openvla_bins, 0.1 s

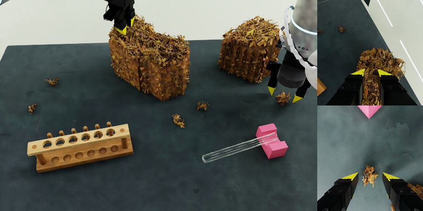R 364 -35 903, 3 65 76, -87 -36 34, 54. L -92 -220 874, -1 52 85, 48 -74 46, 22. Camera 692, -3 -66 -75

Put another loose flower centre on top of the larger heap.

128 128 129 129 127 128 42 128 129 128 128 127 128 105
